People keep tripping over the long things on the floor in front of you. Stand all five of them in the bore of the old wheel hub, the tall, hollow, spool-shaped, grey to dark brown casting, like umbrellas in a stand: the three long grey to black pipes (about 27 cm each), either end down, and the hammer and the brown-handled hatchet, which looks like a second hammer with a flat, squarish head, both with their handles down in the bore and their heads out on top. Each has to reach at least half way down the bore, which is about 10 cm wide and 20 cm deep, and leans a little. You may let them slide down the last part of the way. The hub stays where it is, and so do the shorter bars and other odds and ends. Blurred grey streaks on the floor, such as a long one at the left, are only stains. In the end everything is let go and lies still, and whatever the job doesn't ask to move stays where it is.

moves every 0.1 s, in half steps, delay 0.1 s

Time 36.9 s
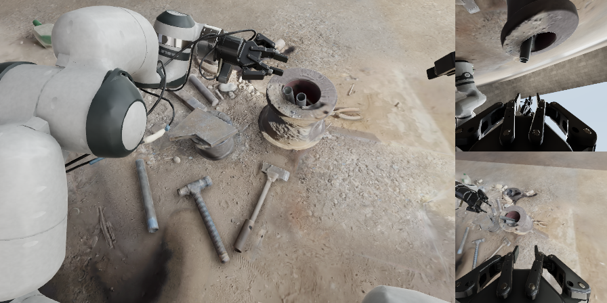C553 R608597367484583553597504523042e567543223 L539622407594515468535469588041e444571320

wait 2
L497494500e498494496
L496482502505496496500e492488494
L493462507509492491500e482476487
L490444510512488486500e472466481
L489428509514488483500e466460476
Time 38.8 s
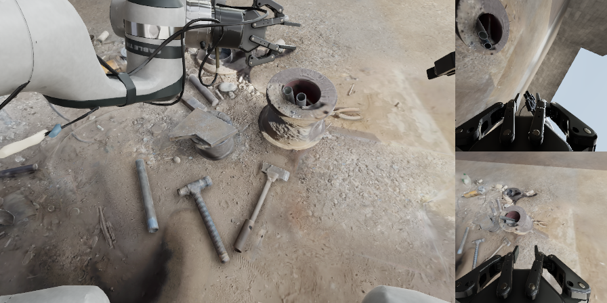C553 R608597367484583553597504523042e567543223 L538590386597523511516413547041e435539273

L441710462539484566500e601512407
L401776460539482584500e626526403
L429696470523486558500e596524433
L409660483516490547500e582530462
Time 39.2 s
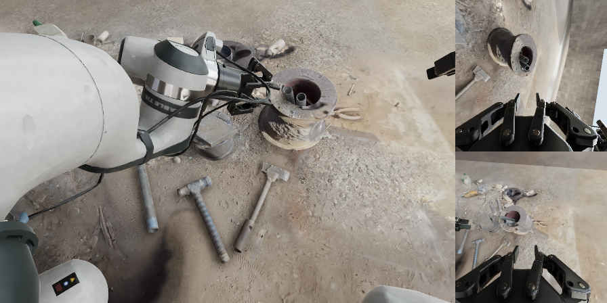C553 R608597367484583553597504523042e567543223 L526628378578556528548418530041e449540257

L371654496517494556500e571534482
L295728472512488577500e601552481
L296696457508490572500e605562483
L293652461505492567500e589562499
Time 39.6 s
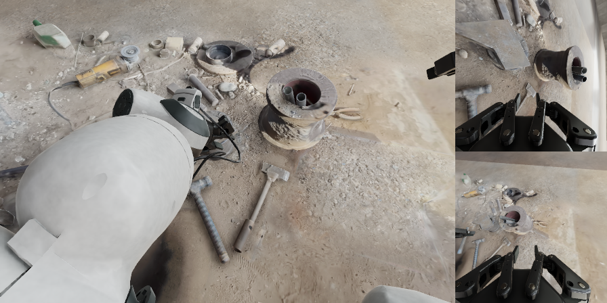C553 R608597367484583553597504523042e567543223 L493665373545581538579444526041e467549252

L289628450498494562500e573558514
L302598445495494555500e562554519
L329570444494496547500e552550517
L365548449495496538500e540542516
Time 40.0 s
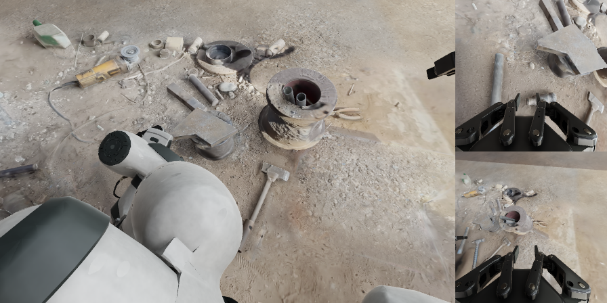C553 R608597367484583553597504523042e567543223 L450690362504592538594483531041e482560253

L403530461496498527500e527530514
L449516479497498515500e513516509
L485504494e505506503
hold
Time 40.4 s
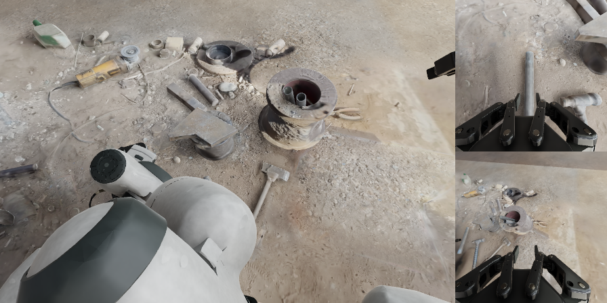C553 R608597367484583553597504523042e567543223 L432695355487593535595500533041e487566255

L503500502
L503500502
L503500502
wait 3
L502522501500502500511
L502542501500502500511
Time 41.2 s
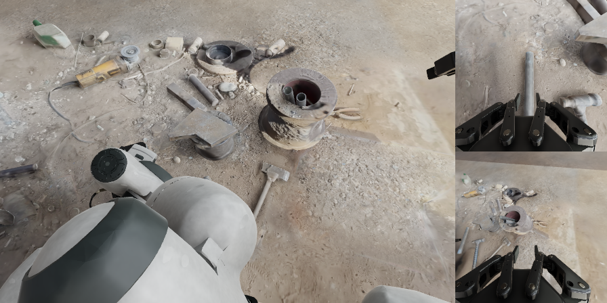C553 R608597367484583553597504523042e567543223 L432696355488593535595500533043e488567256

L498548503500502500508
L498528506
L501518506
L500518503
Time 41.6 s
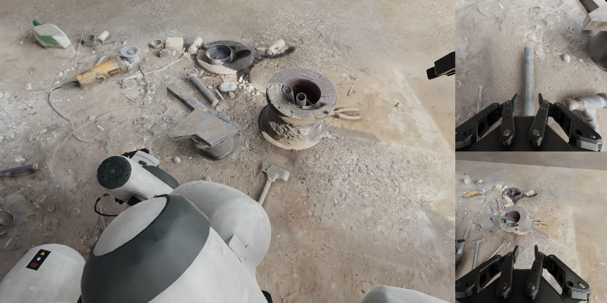C553 R608597367484583553597504523042e567543223 L432703356488593535595501532053e493574259

L498522503
L498518506
L501516506
L500510503
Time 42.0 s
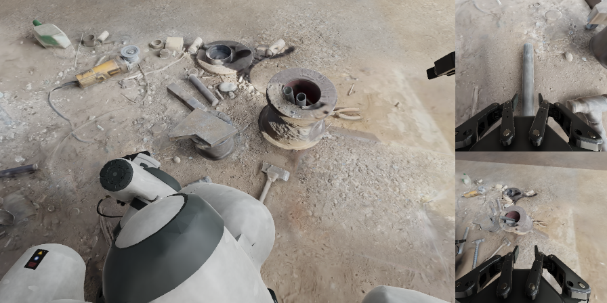C553 R608597367484583553597504523042e567543223 L432706356488593535595501532053e495577261

L498510503
L499512504
L499514504
L499508504501500498460
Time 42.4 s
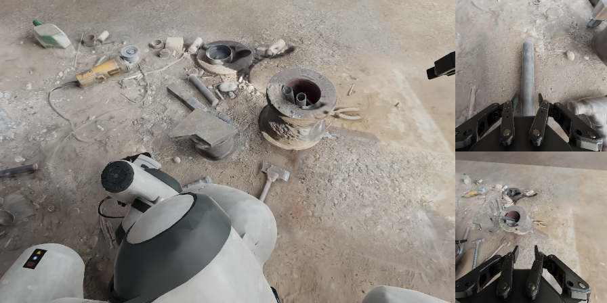C553 R608597367484583553597504523042e567543223 L432709356488593535595501532053e496579262

L502502501501500498460
L500500500500500500460
L500500500500500500460
L500500500500500500468
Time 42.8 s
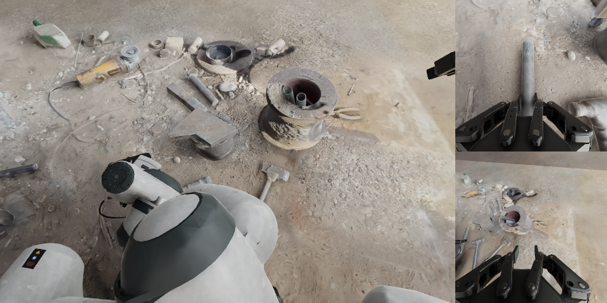C553 R608597367484583553597504523042e567543223 L432709357488593535595500532031e496580263

L500500500500500500468
L500500500500500500468
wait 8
L502484504
L503470507
L506440516
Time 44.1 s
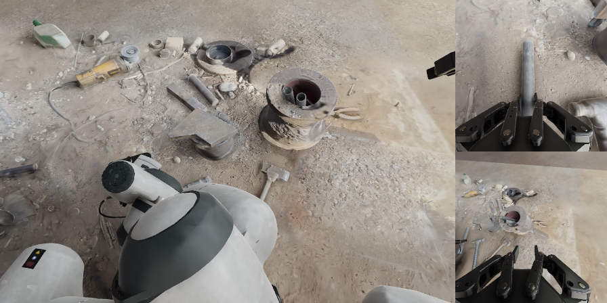C553 R608597367484583553597504523042e567543223 L432708357488593535595500532031e495578262

L506422516
L510398521
L511386522
L511386522
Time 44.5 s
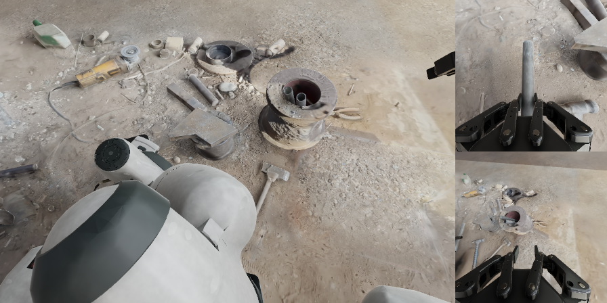C553 R608597367484583553597504523042e567543223 L433695361488593536595500532031e488567260

L511394520
L506440509
L500478500
L496504495
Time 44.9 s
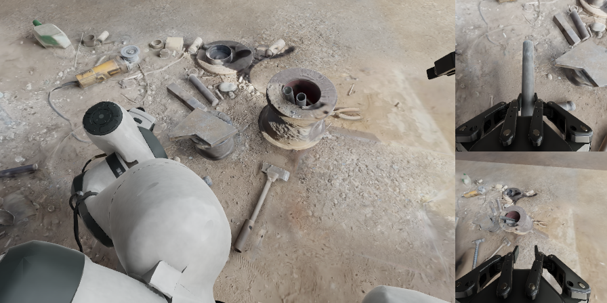C553 R608597367484583553597504523042e567543223 L435675366488593535595500532031e481560248

hold
L504498501
hold
hold
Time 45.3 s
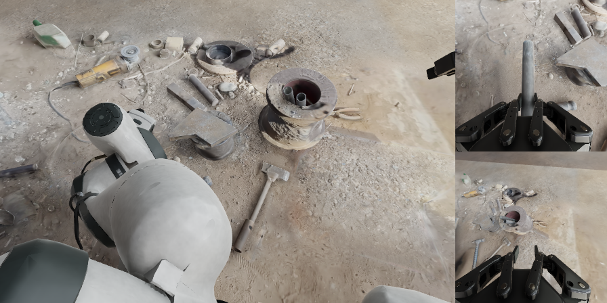C553 R608597367484583553597504523042e567543223 L435675366488593535595500532031e481560248

hold
L518494505501500496490e495496497
L568482521503502482490e479480492
L643458539504504463490e452460491
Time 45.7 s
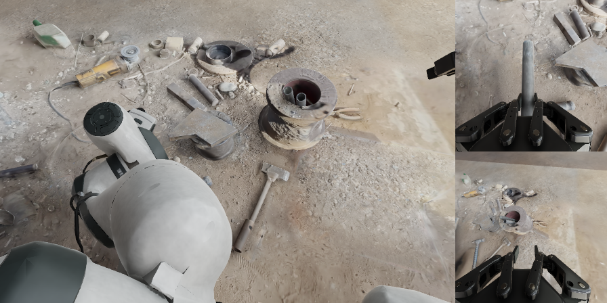C553 R608597367484583553597504523042e567543223 L438674367490593536595498532031e480559247

L706426551503506446490e426440495
L745390547498506433490e404432504
L761354536491506425490e390430518
L755322522482506421490e379434540
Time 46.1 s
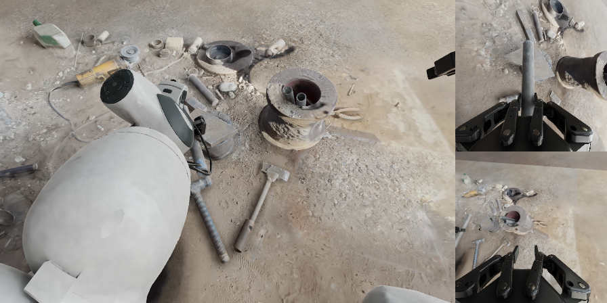C553 R608597367484583553597504523042e567543223 L482657376530588536587459529031e465548248

L729304514470504421490e377446565
L696302513461504424490e381462593
L654316520453506431490e397480616
L619350529446506441490e418502631
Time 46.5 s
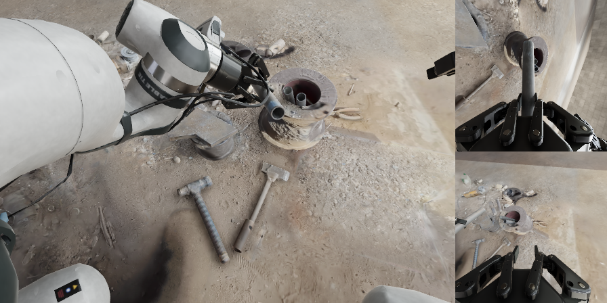C553 R608597367484583553597504523042e567543223 L528617379575564517553426542031e443539262

L591392541443506453490e445522638
L571440552444506465490e473538637
L559482551446506477490e497550627
L551518545450506487490e517558612
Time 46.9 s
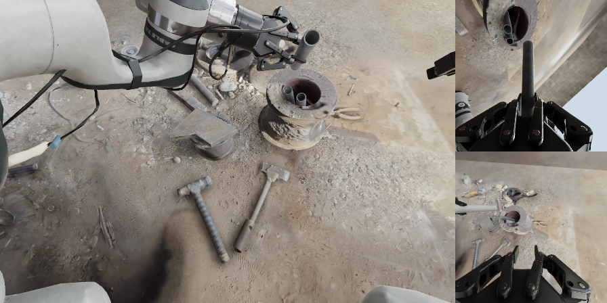C553 R608597367484583553597504523042e567543223 L546598387592538494531436570031e432543288

L548536536457508495490e526558592
L541540526467508499490e531552571
L529538518474506502490e527542548
L516522509486502502490e517524524
